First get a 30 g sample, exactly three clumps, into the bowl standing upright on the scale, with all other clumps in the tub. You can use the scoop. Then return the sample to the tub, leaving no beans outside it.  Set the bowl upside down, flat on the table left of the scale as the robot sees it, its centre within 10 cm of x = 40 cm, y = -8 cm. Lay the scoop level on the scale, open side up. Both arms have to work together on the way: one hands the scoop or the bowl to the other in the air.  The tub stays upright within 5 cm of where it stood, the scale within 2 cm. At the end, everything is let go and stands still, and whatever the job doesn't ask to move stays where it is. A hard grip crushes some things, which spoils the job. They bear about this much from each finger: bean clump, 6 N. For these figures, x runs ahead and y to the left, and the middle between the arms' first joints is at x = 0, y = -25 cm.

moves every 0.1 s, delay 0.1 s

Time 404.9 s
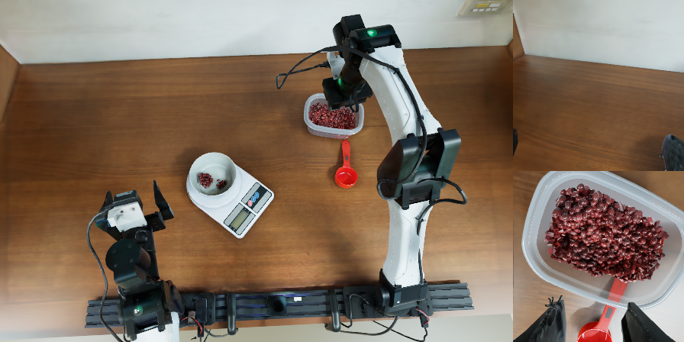C567 R547688373497599515598500520030 L431673316468512594594498533095

R511515505497502501500
R512517505497503501500
R512518505497503500500
R511518505497503501500
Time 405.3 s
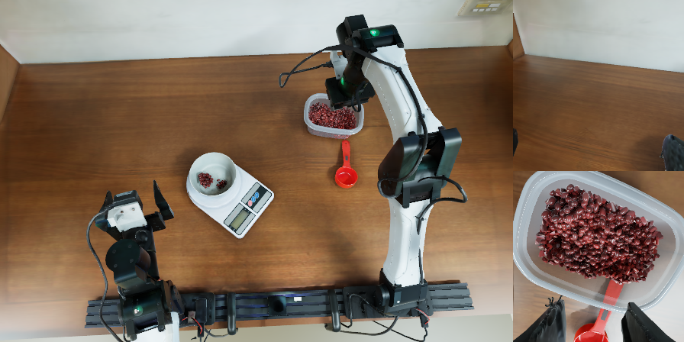C567 R549689374497599515598500518030 L431673316468512594594498533095

R511519504496503500500
R510518503496503500500
R508515503497503501500
R507511502498502501500
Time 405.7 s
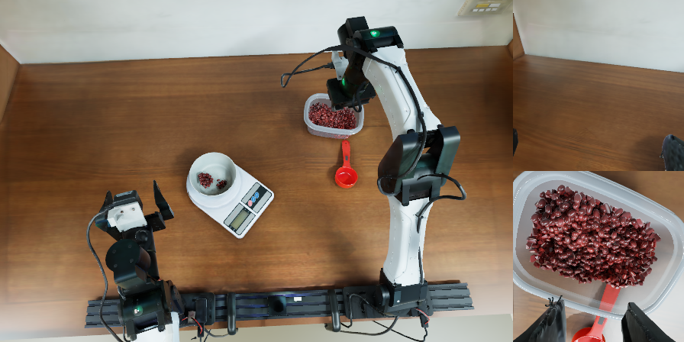C567 R550692375497599514599500517030 L431673316468512594594498533095

R507510502498502501500
R507510502498502501500
R507510501498502501500
R506510501498502501500
R506510501497502501500
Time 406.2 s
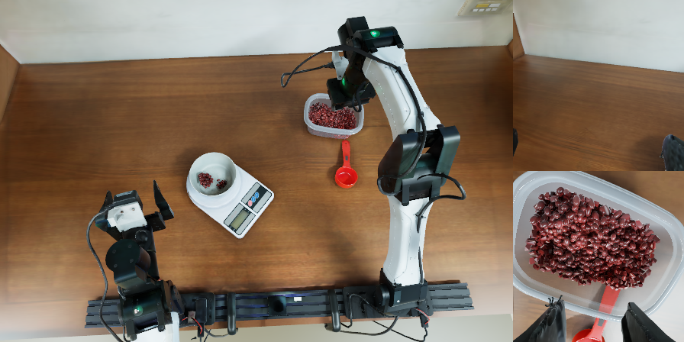C567 R550692375497599514599500517030 L431673316468512594594498533095

R506510500497502501500
R506510501497502501500
R507510500497502501500
R506510500497502501500
R506511500497502501500
R506511500497502501500
R507511500497502501500
R506511500497502501500
R506511500497502501500
R506511500497502501500
R506511500497502501500
R506511500497502501500
R505510500497501501500
R503508500
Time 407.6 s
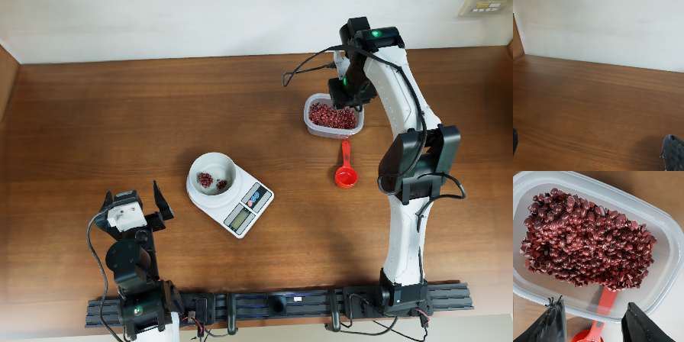C567 R551693376497599513599500515030 L431673316468512594594498533095

R500503500
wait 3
R496501502501494499500
R493504504501488499500
R488508507502482498500
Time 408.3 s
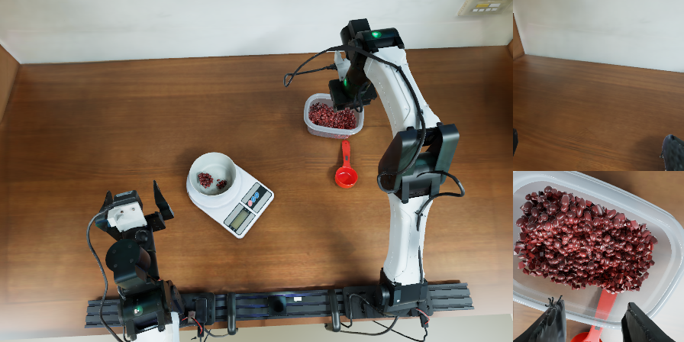C567 R551695376497599512599501516030 L431673316468512594594498533095

R485510511504477498500
R483511511504473497500
R479511509504471497500
R476512508504469496500
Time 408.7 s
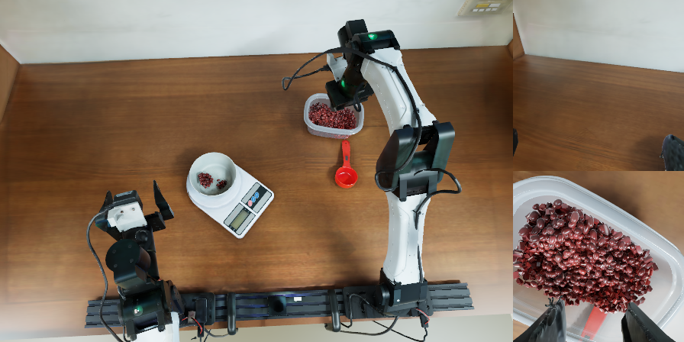C567 R549698380496599516593498536030 L431673316468512594594498533095

R477513508504469496500
R479516506502470495500
R480518504501472495500
R484516502501479496500
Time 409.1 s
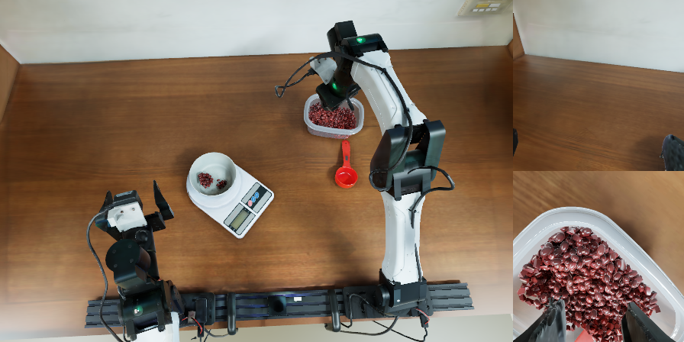C567 R545701382494598519582494557030 L431673316468512594594498533095

R487514501500485498500
R491515498499489498500
R491519497497492498500
R491520496497493498500
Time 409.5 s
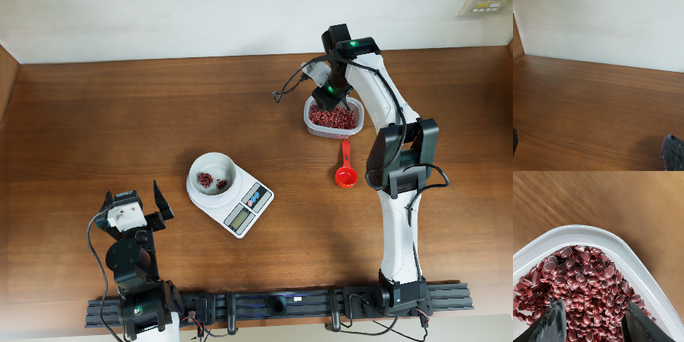C567 R543704384493598520574492566030 L431673316468512594594498533095

R492520495497495499500
R492518496497495499500
R492519494497496499500
R492520494497496499500
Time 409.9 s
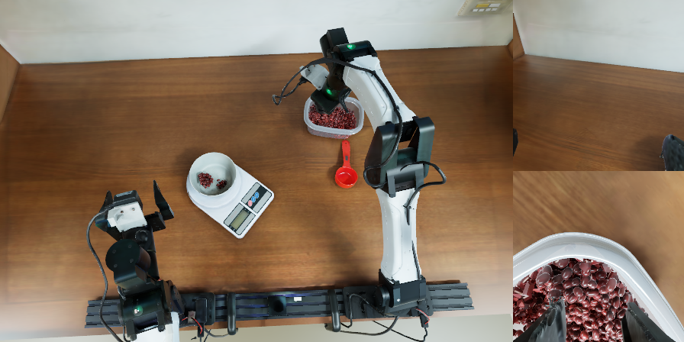C567 R543708384493598519573492568030 L431673316468512594594498533095

R492516494497498499500
R492513494497499500500
R492513494498501500500
R492512495498502500500
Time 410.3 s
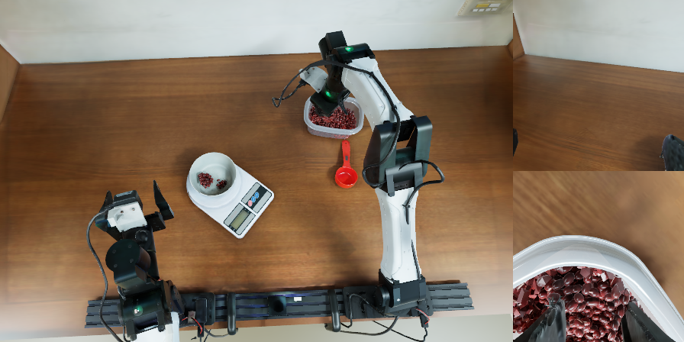C567 R543710384494598518573492568030 L431673316468512594594498533095

R492511495498503500500
R492510495498504501500
R492511495498504501500
R492511495498504501500
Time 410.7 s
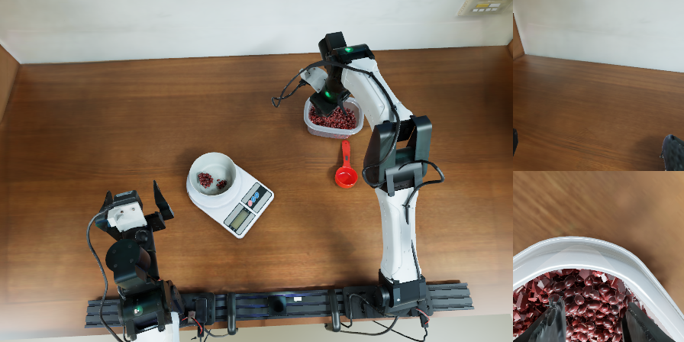C567 R543710384494598518576493565030 L431673316468512594594498533095

R492511495498504500500
R492512495498504500500
R492512495498504500500
R493513493497504500500
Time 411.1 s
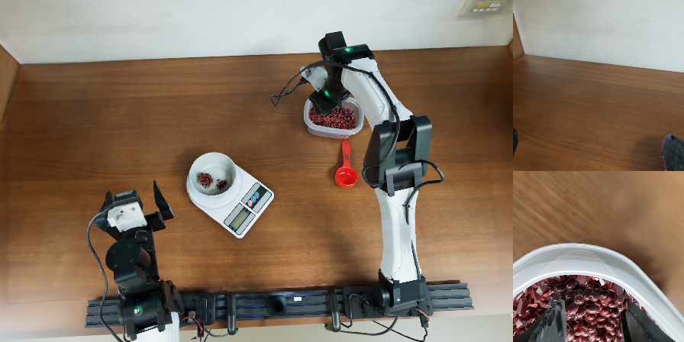C567 R542710385493598519579494561030 L431673316468512594594498533095

R493513493497504500500
R493514493497505500500
R493514493497505500500
R493514494497505500500
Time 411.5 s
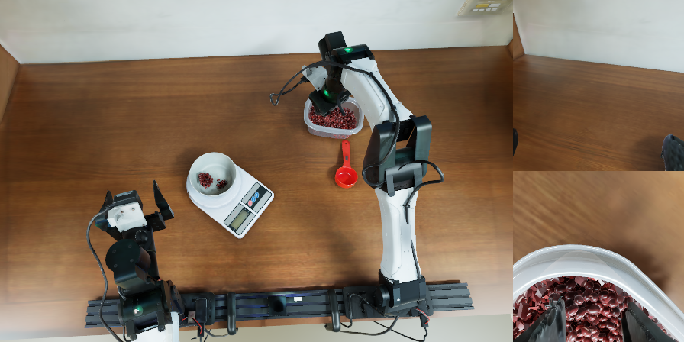C567 R542710385493598519582495556030 L431673316468512594594498533095

R493514494497504500500
R493513494497504500500
R493513494497504500500
R493513494497504500500
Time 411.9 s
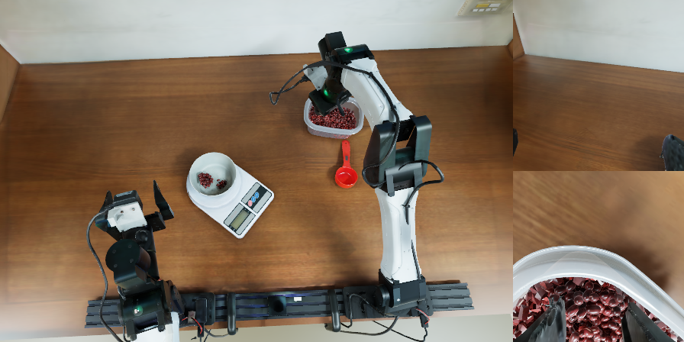C567 R542710385493598519585496553030 L431673316468512594594498533095

R493514494497505500500
R493514494497505500500
R493514494497505500500
R493514494497504500500
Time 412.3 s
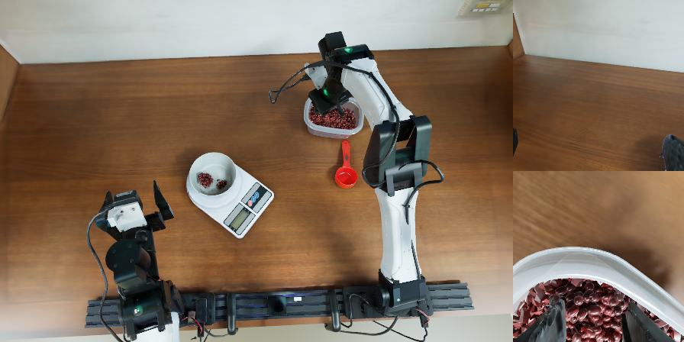C567 R542710385494598519588496548030 L431673316468512594594498533095

R493515494497504500500
R493515494497504500500
R493515494497503500500
R493516494497501499500
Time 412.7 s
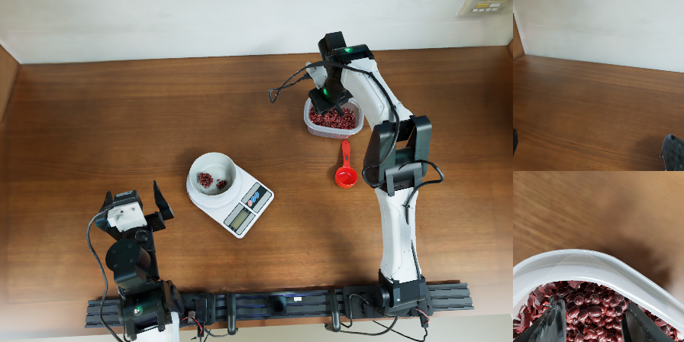C567 R542710385494598519590497543030 L431673316468512594594498533095

R493516493497500499500
R494516493497499499500
R494516493497499499491
R494515493497499499491
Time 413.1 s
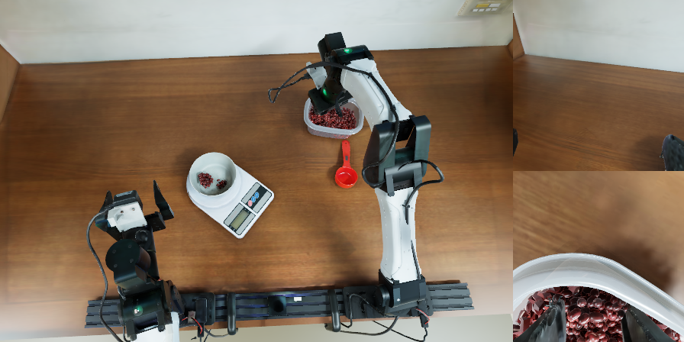C567 R542711386494598519591498542028 L431673316468512594594498533095

R494514493497499499495
R494514492497499499500
R494513492497499499500
R494512492497499499500
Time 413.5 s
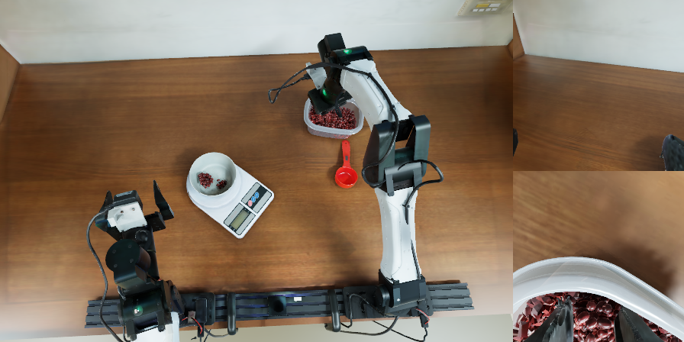C567 R542712386493598520591498542022 L431673316468512594594498533095

R494511493497499499500
R494512493497499499500
R494514493497499499500
R494515494497499499500
R500500500500500500500
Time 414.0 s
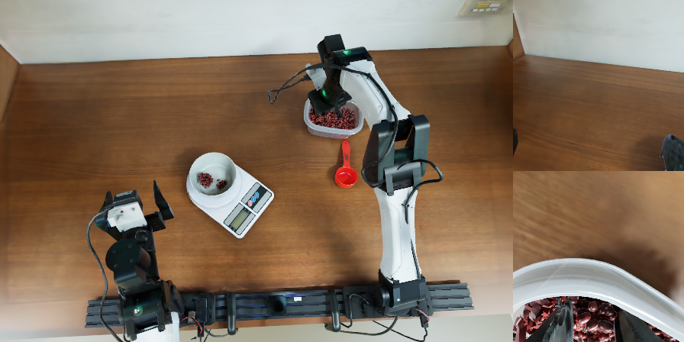C567 R542713386493598519591498542022 L431673316468512594594498533095

R500500500
hold
R497501500
R496500499
R496500499
R496500499
R497500499
R496501499
R497500500
R498500500
R498500500
R498501500
R498500500
R498500500
R498500500
R497500500
R497500500
R498501500
R499500500500500500505
R499500500500500500505
R499500500500500500496
R498500500500500500494
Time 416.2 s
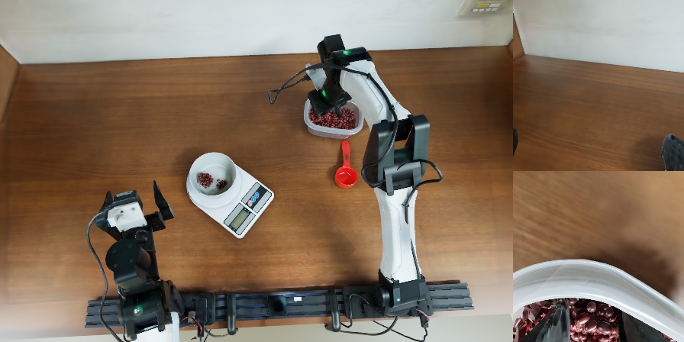C567 R542713386493598519591498542023 L431673316468512594594498533095

hold
hold
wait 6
R500492500
R500484500
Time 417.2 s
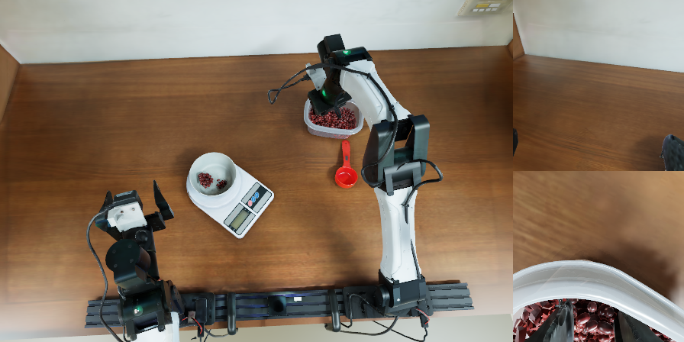C567 R542712386493598519591498541021 L431673316468512594594498533095

R499473500503501501500
R498466499505503501500
R496463492504508502500
R494455488504512502500
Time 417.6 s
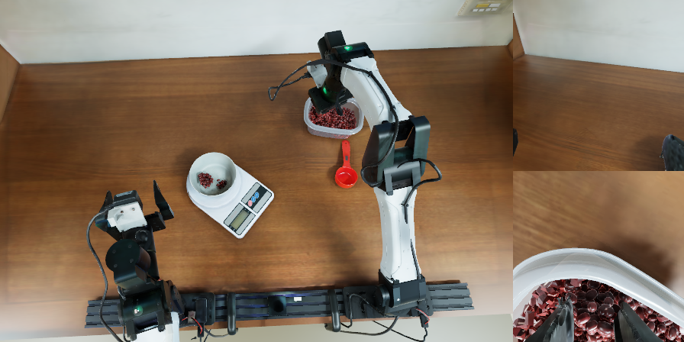C567 R542709384494598516592499538021 L431673316468512594594498533095

R490448484504515503500
R488448481504517503500
R489454483504517504500
R492459484503517504500
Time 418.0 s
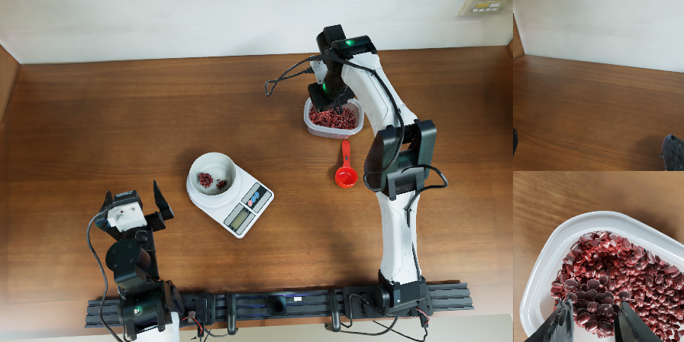C567 R539699380494598517597502524021 L431673316468512594594498533095

R496470487502512503500
R498478492502507501500
R498482495503503501500
R498482496504501500500
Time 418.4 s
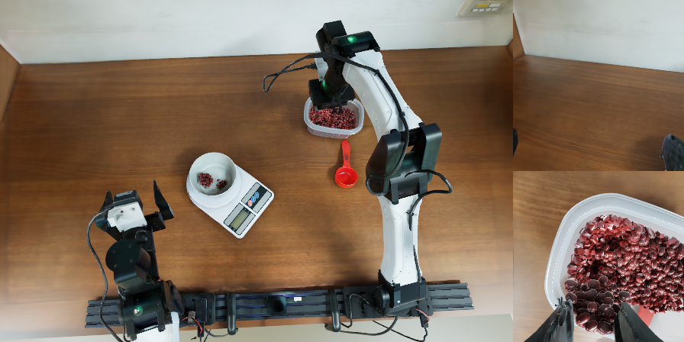C567 R539696378494598516599503514021 L431673316468512594594498533095

R497482497504500500500
R497482497504499500500
R498482497504499500500
R498482497504499500500
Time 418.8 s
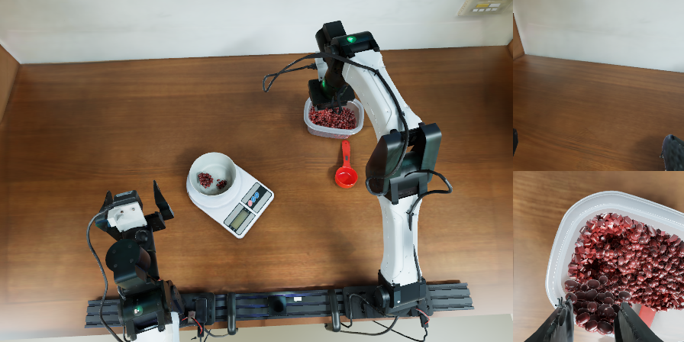C567 R538696378494598516599504513021 L431673316468512594594498533095

R498482497504499500500
R498482497504499500500
R498482497504499500500
R499484497504499500500
R500490497
hold
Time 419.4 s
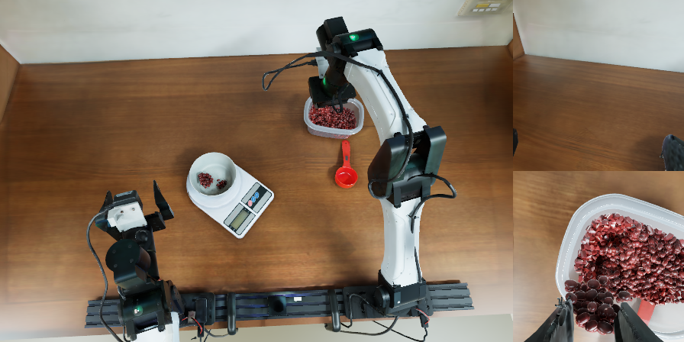C567 R538691377493598520599504514021 L431673316468512594594498533095

R500504499
R500505499
R500504500
R500504500
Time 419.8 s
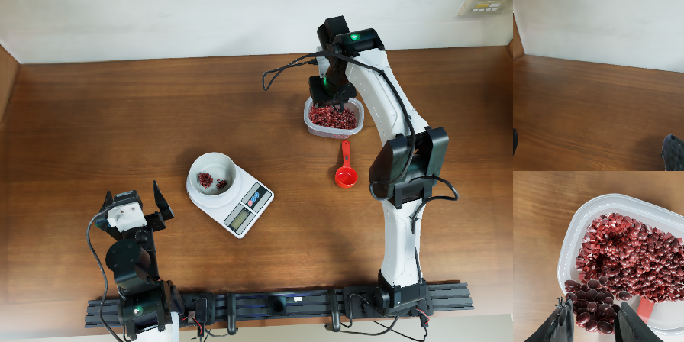C567 R538690377493598520599504514021 L431673316468512594594498533095

R500503500
R500503500
R500503500
R500503500
R500503500
R500503500
R501503500
R488501493498502500500
R476499487498504500500
R465498481498506500500
R463497478498508500500
R466494478498510499500
